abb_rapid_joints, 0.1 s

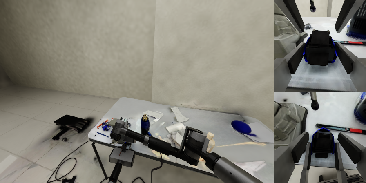R joints 165 -115 -163 -51 28 93 79, 620 99 55, 58 -11 -81, -19 -98 0, 46. L joints -83 -87 145 -95 80 44 -81, 606 101 23, 96 -19 -20, -19 -98 0, 45. Torso joints 461. Base. Camera 130 0 700, 90 4 -44, 3 -100 -3
T_ROB_R: MoveAbsJ [165.1,-115.3,-162.9,-50.7,28.4,93.0,79.0], vmax, fine, tool0;
T_ROB_R: g_MoveTo 45.8;
T_ROB_L: MoveAbsJ [-82.5,-87.1,144.9,-94.7,80.2,44.4,-81.1], vmax, fine, tool0;
T_ROB_L: g_MoveTo 45.3;
Set_torso [460.9];
Set_base [0.0,0.0,0.0];

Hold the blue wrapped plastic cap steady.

T_ROB_R: g_MoveTo 45.4;
T_ROB_L: g_MoveTo 38.0;
